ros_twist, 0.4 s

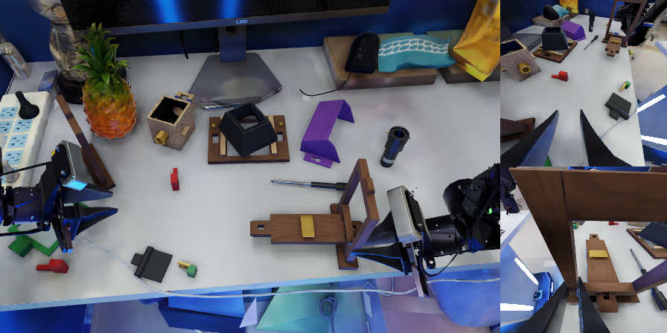R 285 -239 52, 24 91 -34, 97 -25 0, 12. L 458 129 63, 16 -85 -49, -98 -18 0, 31. Camera 71 -12 607, 59 -15 -80, -25 -97 0

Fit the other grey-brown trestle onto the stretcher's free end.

right_twist: {linear: {x: 0.001, y: 0.000, z: 0.001}, angular: {x: 0.01, y: 0.00, z: 0.00}}
right_gripper: {position: 0.000}
left_twist: {linear: {x: 0.073, y: 0.074, z: 0.000}, angular: {x: -0.10, y: -0.02, z: 0.15}}
left_gripper: {position: 0.030}
